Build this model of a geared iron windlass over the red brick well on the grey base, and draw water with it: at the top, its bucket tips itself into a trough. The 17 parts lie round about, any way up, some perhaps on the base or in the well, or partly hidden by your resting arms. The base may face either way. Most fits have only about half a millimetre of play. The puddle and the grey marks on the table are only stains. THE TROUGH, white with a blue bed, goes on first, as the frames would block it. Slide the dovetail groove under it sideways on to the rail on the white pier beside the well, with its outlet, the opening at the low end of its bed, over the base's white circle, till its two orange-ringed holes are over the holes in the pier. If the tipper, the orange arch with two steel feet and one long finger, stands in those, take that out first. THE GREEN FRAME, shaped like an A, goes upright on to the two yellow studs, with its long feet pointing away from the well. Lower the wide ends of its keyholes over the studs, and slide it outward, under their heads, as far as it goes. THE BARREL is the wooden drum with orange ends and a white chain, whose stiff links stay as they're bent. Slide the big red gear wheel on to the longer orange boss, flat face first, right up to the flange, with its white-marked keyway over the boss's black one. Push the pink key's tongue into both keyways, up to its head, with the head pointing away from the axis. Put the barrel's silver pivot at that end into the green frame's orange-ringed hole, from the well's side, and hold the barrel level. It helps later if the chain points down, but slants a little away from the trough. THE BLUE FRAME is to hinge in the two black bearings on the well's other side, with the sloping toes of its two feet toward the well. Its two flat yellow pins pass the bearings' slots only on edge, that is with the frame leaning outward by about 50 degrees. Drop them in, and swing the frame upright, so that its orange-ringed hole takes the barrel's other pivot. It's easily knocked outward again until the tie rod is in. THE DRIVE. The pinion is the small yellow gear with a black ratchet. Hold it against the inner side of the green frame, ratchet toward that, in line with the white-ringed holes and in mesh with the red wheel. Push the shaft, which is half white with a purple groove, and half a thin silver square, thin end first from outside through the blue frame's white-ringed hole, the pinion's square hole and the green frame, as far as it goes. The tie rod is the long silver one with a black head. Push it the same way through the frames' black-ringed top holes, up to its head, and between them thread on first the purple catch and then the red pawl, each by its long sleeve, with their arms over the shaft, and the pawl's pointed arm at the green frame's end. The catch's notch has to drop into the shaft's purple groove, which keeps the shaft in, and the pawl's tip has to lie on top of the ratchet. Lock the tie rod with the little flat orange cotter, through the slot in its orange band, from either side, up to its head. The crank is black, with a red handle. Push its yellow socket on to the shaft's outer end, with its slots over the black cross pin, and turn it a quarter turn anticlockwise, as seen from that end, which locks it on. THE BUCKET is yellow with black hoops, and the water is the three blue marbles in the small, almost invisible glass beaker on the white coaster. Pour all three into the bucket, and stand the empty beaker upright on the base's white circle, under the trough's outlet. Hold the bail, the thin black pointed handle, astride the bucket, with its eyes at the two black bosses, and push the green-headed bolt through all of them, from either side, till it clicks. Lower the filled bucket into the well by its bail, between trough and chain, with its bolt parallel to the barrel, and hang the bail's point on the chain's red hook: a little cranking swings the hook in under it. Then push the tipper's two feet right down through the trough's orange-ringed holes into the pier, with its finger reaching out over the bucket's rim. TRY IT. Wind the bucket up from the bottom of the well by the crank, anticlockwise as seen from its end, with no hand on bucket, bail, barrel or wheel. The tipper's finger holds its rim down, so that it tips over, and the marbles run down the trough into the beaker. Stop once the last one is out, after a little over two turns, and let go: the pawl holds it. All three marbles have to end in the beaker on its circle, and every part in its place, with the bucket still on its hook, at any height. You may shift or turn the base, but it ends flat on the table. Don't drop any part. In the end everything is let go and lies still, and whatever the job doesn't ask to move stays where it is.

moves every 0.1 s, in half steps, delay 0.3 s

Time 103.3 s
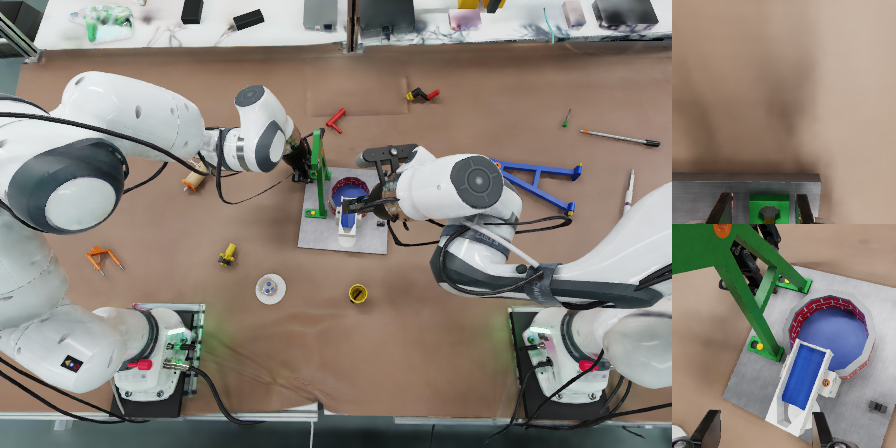C571 R509675319462588528591530529058e625566253 L477729367526597498507501600040e407587298

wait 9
L494482501
L489462502
L484442502
L477426499
L464420493499508502500
L449420490499516504500
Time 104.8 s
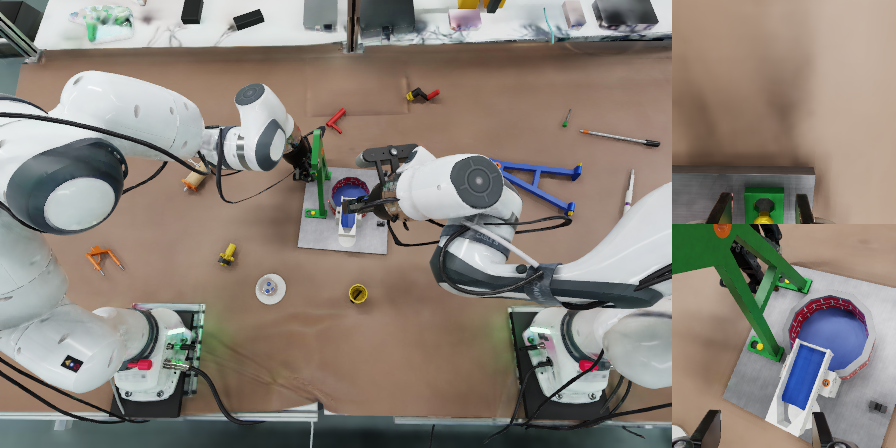C571 R509675319462588528591530529058e625566253 L477727368527596499506500600040e407587298

L427424487501532506500
L407430488504544508500
L396438490506554509500
L392444488508558510500
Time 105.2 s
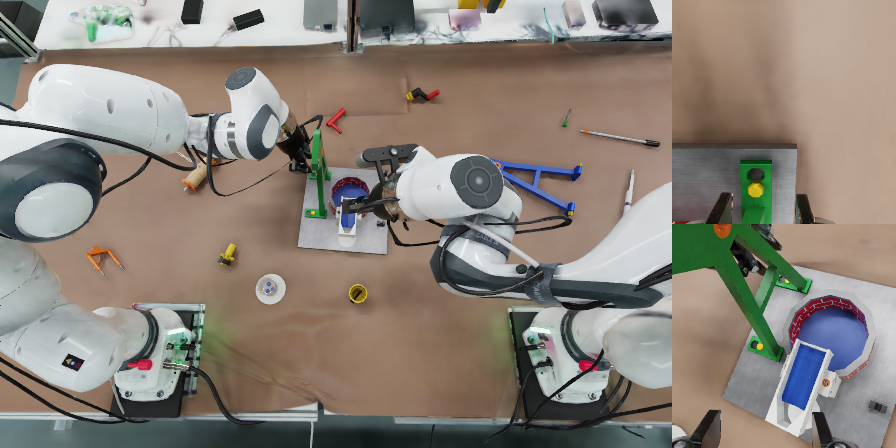C571 R509675319462588528591530529058e625566253 L476717370528596498509499600040e403582294

L398450487508560510500
L402456485508560510500
L406460485508560510517
L405464487508560510517
